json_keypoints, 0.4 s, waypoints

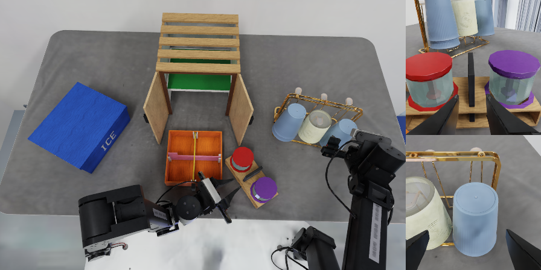R 294 -422 158, 79 -19 -59, -24 -97 -1, 77. L 177 -98 78, 53 -83 -18, -85 -53 -1, 27. Camera 1 1 855, 40 0 -92, 2 -100 1
{"right": {"points": [199.6, -399.5, 228.5, 305.3, -374.8, 158.2, 282.4, -468.7, 157.2]}, "left": {"points": [114.0, 2.0, 98.7, 157.1, -110.5, 77.6, 196.9, -85.4, 77.8]}}

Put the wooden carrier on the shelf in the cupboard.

{"right": {"points": [203.6, -409.6, 230.2, 311.2, -385.9, 162.9, 288.2, -478.5, 161.2]}, "left": {"points": [114.0, 1.8, 98.5, 157.6, -110.4, 77.4, 196.5, -85.9, 77.7]}}
